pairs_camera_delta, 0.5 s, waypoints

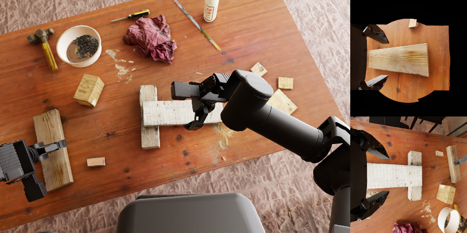R 27 -19 860, -43 30 85, -7 -95 29, 108. L -437 110 857, -7 -3 100, -94 32 -5, 108. Camera 855, -5 -29 -96

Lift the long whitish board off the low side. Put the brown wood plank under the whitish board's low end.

R: position x=+1 y=+5 z=+11 rotation rx=-0.2 ry=+0.1 rz=-0.1 | L: position x=+1 y=+4 z=+14 rotation rx=+0.0 ry=+0.0 rz=-0.1
